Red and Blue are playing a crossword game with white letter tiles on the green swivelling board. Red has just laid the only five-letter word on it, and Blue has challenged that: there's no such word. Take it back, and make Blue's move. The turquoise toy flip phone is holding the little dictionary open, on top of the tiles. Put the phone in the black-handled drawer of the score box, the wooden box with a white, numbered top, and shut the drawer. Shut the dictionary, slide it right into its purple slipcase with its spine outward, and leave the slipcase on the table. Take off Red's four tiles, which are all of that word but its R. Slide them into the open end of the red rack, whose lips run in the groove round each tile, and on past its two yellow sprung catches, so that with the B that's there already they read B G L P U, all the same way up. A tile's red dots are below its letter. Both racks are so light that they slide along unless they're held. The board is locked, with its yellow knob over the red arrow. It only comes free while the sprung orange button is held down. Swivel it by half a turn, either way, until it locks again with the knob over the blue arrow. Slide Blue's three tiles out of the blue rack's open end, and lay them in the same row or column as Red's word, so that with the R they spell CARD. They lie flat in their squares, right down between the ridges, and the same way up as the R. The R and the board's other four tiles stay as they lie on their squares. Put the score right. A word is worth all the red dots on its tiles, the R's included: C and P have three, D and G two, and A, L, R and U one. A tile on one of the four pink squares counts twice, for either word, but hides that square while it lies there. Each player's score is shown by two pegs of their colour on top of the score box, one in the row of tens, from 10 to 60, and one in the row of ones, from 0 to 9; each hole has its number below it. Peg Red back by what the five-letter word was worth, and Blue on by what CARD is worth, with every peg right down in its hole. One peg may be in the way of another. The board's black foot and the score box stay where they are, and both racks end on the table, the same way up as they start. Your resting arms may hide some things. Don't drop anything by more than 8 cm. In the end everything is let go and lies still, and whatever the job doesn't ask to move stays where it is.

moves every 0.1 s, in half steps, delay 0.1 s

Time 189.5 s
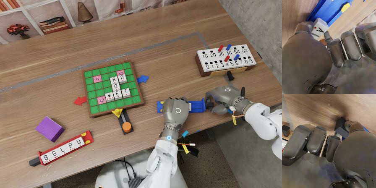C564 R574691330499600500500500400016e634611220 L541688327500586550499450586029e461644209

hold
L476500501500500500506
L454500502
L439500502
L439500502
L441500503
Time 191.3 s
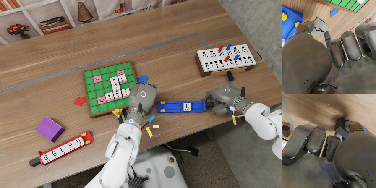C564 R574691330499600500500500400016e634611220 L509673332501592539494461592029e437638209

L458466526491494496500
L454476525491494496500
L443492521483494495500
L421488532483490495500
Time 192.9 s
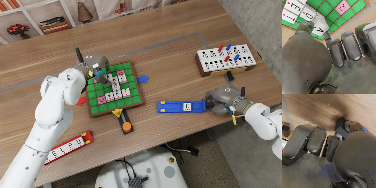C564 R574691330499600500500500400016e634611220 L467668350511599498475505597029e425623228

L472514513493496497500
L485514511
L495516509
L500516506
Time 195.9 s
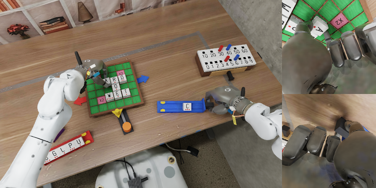C564 R574691330499600500500500400016e634611220 L462681355514599492473511596035e428622233

L494504498
L497504497
L496502499
hold
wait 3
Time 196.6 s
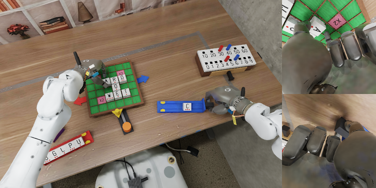C564 R574691330499600500500500400016e634611220 L461681355514599493472511595040e428623232

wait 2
L503502499505500504495
L505504498512502507495
L510506495514502508500
L510508495514502508500
L509508493507502503486
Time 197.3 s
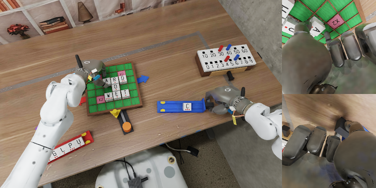C564 R574691330499600500500500400016e634611220 L461681355509600501472501596037e427624229

L509510493502502501486
L501508496
L501506496
L501506496
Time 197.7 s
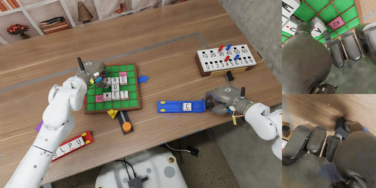C564 R574691330499600500500500400016e634611220 L462681354508600504473499596029e427625228

L500506496498500499506
L495506496
L493506495
L491506495
L491506495498500499516
L493506495498500499516
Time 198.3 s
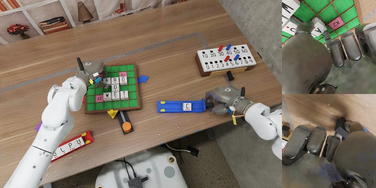C564 R574691330499600500500500400016e634611220 L462681354508600504473499596030e427625228

L495504496500500500509
L501494503
L503492503
L501494503
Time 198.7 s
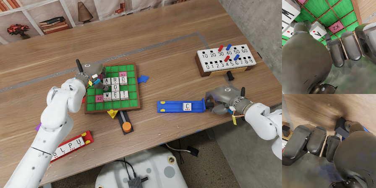C564 R574691330499600500500500400016e634611220 L461683353508600503473499596040e427626227

L501494503
L499496502
hold
hold
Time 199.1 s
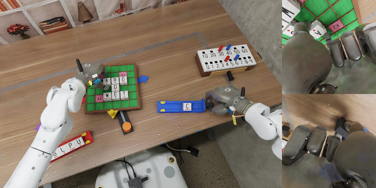C564 R574691330499600500500500400016e634611220 L461682353508600503473499596040e427625227

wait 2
L501500503500506500495
L505500504499512502495
L502500505499514502500
L502500505499514502500
L500502504497514501500
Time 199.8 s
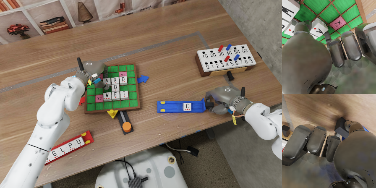C564 R574691330499600500500500400016e634611220 L463682354508600503482499598037e426624229

L502502505497516501500
L500500506500510500486
L499498504500502500486
L500500500500500500495
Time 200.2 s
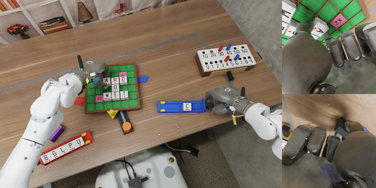C564 R574691330499600500500500400016e634611220 L463682355508600501490499599029e425621232

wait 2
L497500501500500500506
hold
L495500502
L493500502
L493500502500498500515
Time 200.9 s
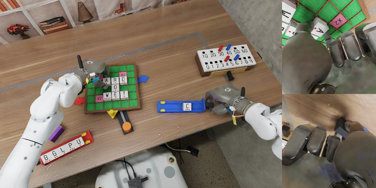C564 R574691330499600500500500400016e634611220 L463682354508600501490499600029e425621232

L493500502500498500515
L496500500500498500509
hold
hold
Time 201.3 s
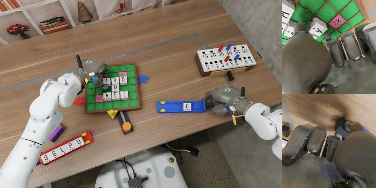C564 R574691330499600500500500400016e634611220 L462682355508600502489499599039e424621232

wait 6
L499476504
L500454506
L508420501506500500500
L516404491508502501500
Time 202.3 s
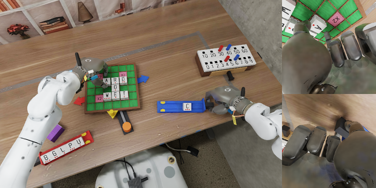C564 R574691330499600500500500400016e634611220 L462677355507600501489500599040e424620231

L544432481510504502500
L564466478513502501500
L578490470513504501500
L554498478506504500500
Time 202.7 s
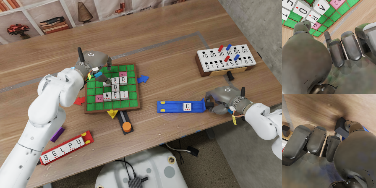C564 R574691330499600500500500400016e634611220 L469665352506599509489492599040e422622227

L555500481506502500500
L559500480510500502500
L584504471511504500500
L560506478506504500500
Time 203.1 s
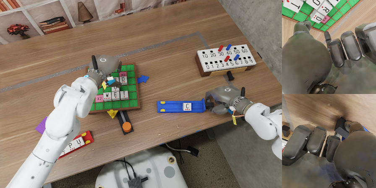C564 R574691330499600500500500400016e634611220 L480665348504599515490485598040e425626224

L559504482506504500500
L564502484510502502500
L585504475511504500500
L559506480506504500500
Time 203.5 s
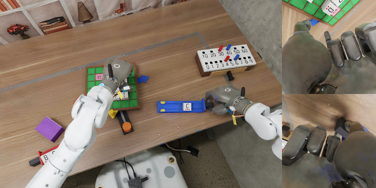C564 R574691330499600500500500400016e634611220 L491665345503598521491479597040e430630222

L557504481506504500500
L562502483510502502500
L585504475511504500500
L559506480505504498500
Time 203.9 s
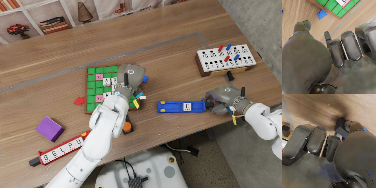C564 R574691330499600500500500400016e634611220 L502666342501596528493472596040e435634220

L556504483506502500500
L562502485510502502500
L586506473511504500500
L555510481
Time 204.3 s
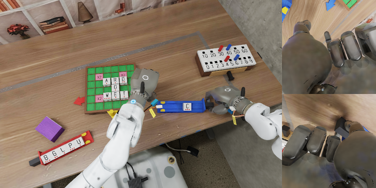C564 R574691330499600500500500400016e634611220 L514666339501594534494466594040e441637219

L557508481504502500500
L562504485509502504500
L583506474510504502500
L555508481504504500500
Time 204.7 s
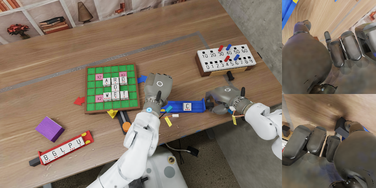C564 R574691330499600500500500400016e634611220 L525666336500592540496460592040e448639218

L555508481506504500500
L560506483510502502500
L579512473510504502500
L571528467508502501500
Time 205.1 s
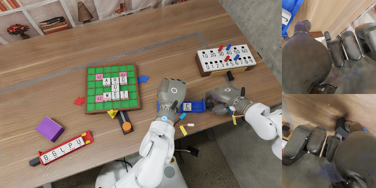C564 R574691330499600500500500400016e634611220 L536667332500589546497454589040e455641217

L558538467506502502500
L541538473
L524534482502502501500
L516532487
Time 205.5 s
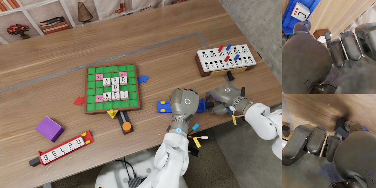C564 R574691330499600500500500400016e634611220 L546673327499587549499451587040e462643214

L514538486
L510522491
L508518495
L508516495
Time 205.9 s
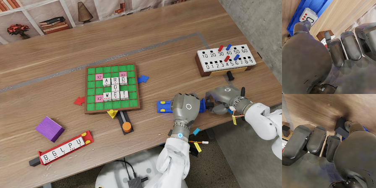C564 R574691330499600500500500400016e634611220 L547678326499587550499450587040e464643212

L509520493
L508518495
L508516495
L507516494
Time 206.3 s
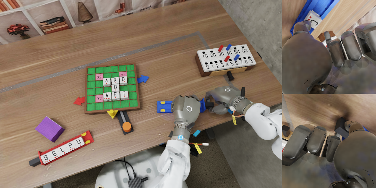C564 R574691330499600500500500400016e634611220 L548681325499587550499450587040e465643211

L507514494502500501500
L505510498
L505504498
hold
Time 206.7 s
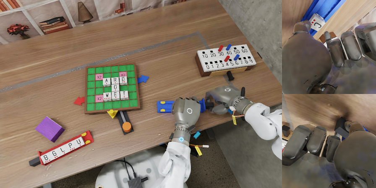C564 R574691330499600500500500400016e634611220 L549683324499586550499450586040e467644211

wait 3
L501508503
L500520506
L500528511
L501528515
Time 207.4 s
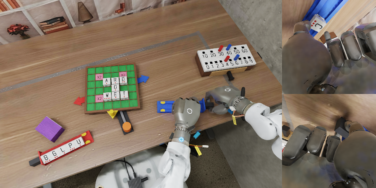C564 R574691330499600500500500400016e634611220 L549685325499586551499449586040e467643211

L500516511501500503481
L497506507501500503481
L497500503500500500492
hold
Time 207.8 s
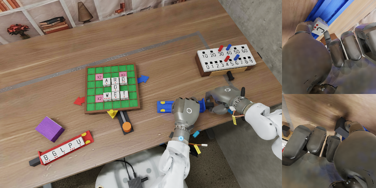C564 R574691330499600500500500400016e634611220 L550687327498586551500449586029e469643212

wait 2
L476502501500500500506
L454500502
L440500500
L440500500
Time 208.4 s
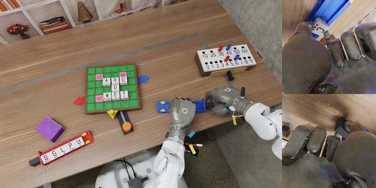C564 R574691330499600500500500400016e634611220 L543688326499586551500449586029e463643210

L440500500
L440500500
L442500501
L442500501
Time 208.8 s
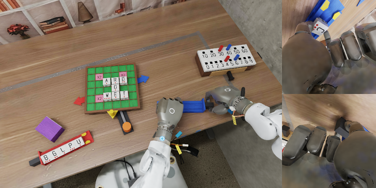C564 R574691330499600500500500400016e634611220 L533688326499586551500449586029e455644208

L446500501
L448498501
L451498500
L448500501
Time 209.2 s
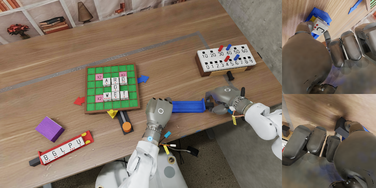C564 R574691330499600500500500400016e634611220 L524688326499586551500449586029e448643206

L454494503
L455490506
L464456516498498499500
L473426526494498500500
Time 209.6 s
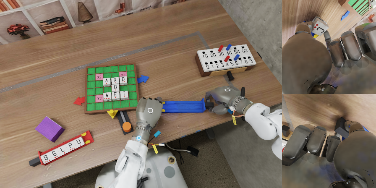C564 R574691330499600500500500400016e634611220 L514686327498587549499451587029e440640205

L468396539487498495500
L453390544481498493500
L434418543483498495500
L428454536486498497500
